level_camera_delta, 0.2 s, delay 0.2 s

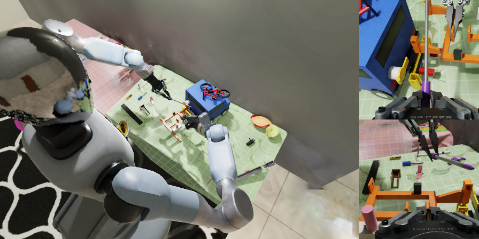R 13 985 657, -55 51 67, 78 2 63, 6. L -58 968 778, 60 77 -24, -59 22 -77, 13. Camera 1122, 0 84 55, 100 0 0

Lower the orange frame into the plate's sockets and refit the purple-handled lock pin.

R487514530500502501494 L500500500500500500487
